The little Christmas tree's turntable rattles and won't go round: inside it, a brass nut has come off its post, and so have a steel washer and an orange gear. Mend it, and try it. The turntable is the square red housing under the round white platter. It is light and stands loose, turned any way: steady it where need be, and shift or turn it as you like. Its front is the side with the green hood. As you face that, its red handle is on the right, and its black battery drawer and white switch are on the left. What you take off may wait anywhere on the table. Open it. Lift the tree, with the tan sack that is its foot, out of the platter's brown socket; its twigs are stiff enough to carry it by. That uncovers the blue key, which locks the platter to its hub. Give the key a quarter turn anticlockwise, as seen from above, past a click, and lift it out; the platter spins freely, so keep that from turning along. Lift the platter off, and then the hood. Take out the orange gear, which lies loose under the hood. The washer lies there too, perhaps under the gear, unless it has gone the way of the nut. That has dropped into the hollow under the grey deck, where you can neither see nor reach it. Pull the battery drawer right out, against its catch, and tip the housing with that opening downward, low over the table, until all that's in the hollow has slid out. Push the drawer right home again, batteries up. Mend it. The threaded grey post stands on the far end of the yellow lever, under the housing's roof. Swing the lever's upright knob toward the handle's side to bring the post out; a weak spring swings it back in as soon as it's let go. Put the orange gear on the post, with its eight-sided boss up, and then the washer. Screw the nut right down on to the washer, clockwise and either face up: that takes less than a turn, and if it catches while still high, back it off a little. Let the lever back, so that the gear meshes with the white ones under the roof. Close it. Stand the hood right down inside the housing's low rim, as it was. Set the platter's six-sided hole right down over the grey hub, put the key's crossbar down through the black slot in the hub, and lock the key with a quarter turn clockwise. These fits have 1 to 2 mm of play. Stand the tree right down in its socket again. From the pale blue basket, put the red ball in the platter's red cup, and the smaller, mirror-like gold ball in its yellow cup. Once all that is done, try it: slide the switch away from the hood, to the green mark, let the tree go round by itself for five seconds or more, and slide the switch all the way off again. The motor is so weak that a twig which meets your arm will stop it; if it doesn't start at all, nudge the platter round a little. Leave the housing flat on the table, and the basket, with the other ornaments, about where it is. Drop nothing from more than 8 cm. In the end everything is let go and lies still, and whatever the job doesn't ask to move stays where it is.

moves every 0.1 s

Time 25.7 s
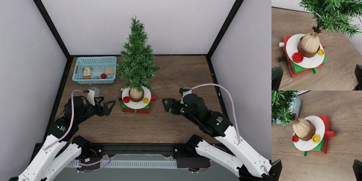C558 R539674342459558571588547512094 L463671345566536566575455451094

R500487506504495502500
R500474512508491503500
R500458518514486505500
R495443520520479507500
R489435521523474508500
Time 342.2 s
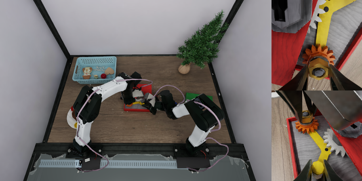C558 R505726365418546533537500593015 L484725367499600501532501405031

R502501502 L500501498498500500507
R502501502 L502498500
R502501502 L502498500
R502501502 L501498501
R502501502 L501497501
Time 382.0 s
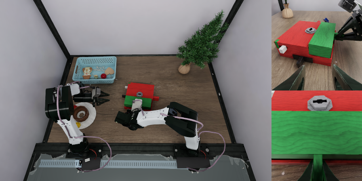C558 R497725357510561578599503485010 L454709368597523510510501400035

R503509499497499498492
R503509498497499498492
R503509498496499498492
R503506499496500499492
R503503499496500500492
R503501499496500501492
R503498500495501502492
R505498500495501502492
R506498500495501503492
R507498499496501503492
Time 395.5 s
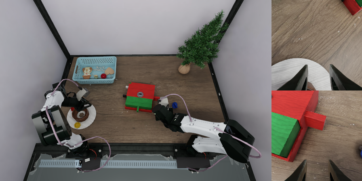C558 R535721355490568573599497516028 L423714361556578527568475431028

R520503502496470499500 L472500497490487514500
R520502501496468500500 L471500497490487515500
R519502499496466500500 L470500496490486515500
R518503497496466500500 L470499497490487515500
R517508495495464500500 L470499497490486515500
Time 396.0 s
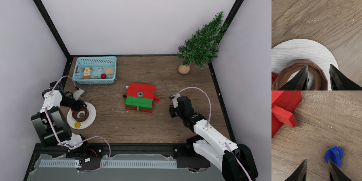C558 R553720359480571568595496532028 L415716359542588523580477444028

R515511493495462501500 L470499497490486516500
R514509495497463502500 L470500496490486515500
R513507498499463504500 L467500495488485517500
R509500503503463506500 L465500495488485517500
R503495505506468506500 L469500497489487515500
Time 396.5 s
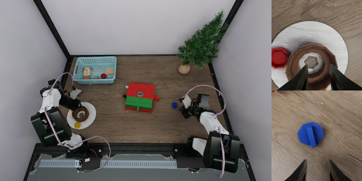C558 R569729358467580551584500554028 L407716357525595517589484458028

R492491504508475507500 L467502495488485516500
R484486503509481507500 L467504494487485516500
R483485504508486507500 L470503495489487515500
R485486505506490507500 L471502496490488514500
R486486505505492507500 L473502496491489513500
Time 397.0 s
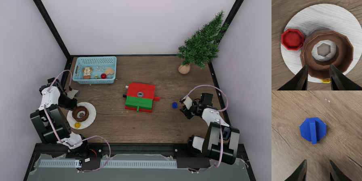C558 R569730357460579547575498566028 L400717355511599507596491472028

R487487505505493508500 L478501498493491511500
R488488505504494508500 L480503499494492509500
R489492502503496507500 L482504499495493508500
R491495501502497506500 L483504500496494508500
R494496500501498504500 L485505501497496507500
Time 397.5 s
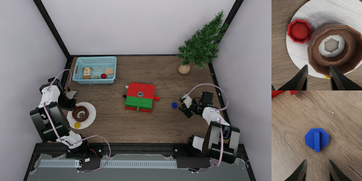C558 R566727359454574548572500570028 L397719354506600502598495479028

R497498500 L486506502498497507500
L488509503498497506500
L489508502498497505500
L490507502499498505500
L491506502499498505500
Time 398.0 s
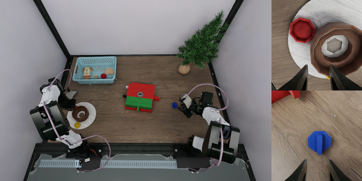C558 R565726359452573548571501570028 L396720354504600501598496480028

L491505501499498505500
L491505501499498504500
L492505500499499504500
L493505500499499504500
L495504499499499503500
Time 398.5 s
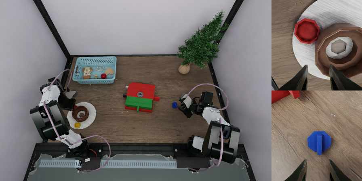C558 R565726359452573548571501570028 L394720355501600501598499481028

L497503499
L499502499
hold
hold
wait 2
R496505506501499499500 L501507500
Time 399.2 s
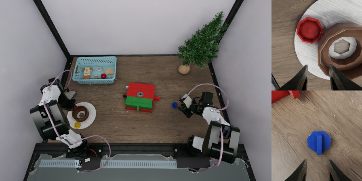C558 R565726359452573548571501570028 L393721355500600500598500482028

R493509510501498500500 L500514500
R491511513502498500500 L500516500
R491510514503498500500 L499515502
R492507513504500499500 L498512504
R493507511503500499500 L498510505
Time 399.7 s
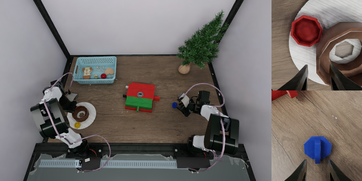C558 R563730362450573547569501572028 L393727354500600498598499482028

R493508509 L499509504
R494509506 L499507503
R494509505 L499507503
R494508504 L499508503
R495508502 L499507503
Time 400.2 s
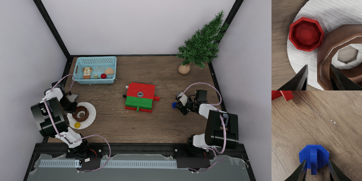C558 R562732365451573547569500572028 L393730354500600499598500482028

R496507500 L500504503
R497506498 L500501503
R496505497 L500500502
R496505496
R497504496
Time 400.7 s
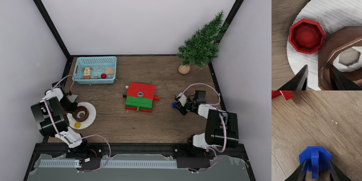C558 R561733365451573547569500572028 L393731354500600499598500482028

R499502499
hold
hold
hold
hold
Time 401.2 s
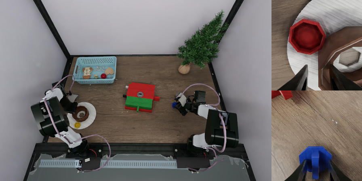C558 R561733365451573548570499572028 L393731354500600500598500482028

hold
R500500499500500501472 L500499500500500500472
R500500499500500501472 L500500500500501500472
R500500499500500501485 L500500500500501500486
R500500499500500500494
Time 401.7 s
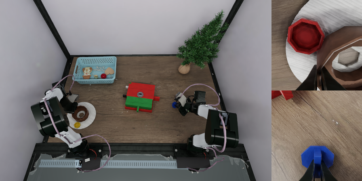C558 R561733365451573548570500572007 L393731354500600500598500482005

R500500499500500500494
R500500499500500500494
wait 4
R499489499 L500488500
R499478499 L501476500
R498470498500500501494 L505466502500499500496
R497466500502500502494 L508457505
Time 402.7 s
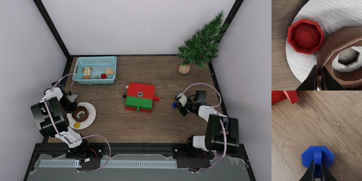C558 R561729364451572549570499572007 L393728354501600498598499482005

R494470499503500503494 L516450508503497501496
R490476495503500505494 L524449507502495500496
R487480494503500506494 L527452504501494500496
R480479488505500510494 L530454504500492499496
R474480481507500513494 L532455503500491499496
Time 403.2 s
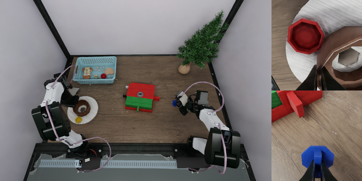C558 R558721361450568553571497571007 L401714357500600499599500483005

R472480480508499514494 L532458503500490500496
R469474481511499515494 L537464504501489500496
R468469483513500517494 L540471504501488500495
R469470484512500516494 L539476504501488500495
R473471486511501516494 L540480506502487500495
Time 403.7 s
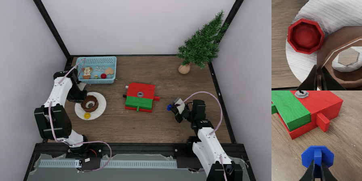C558 R546714351440551561570497571007 L415706360500600498599500489005

R478474490509502514494 L541483508502486500495
R481479490507503513494 L545487510502485499495
R488483496505504509494 L534489509502487499495
R495486502503504506494 L534492510501486499495
R502490507502505503494 L536493511501486499495
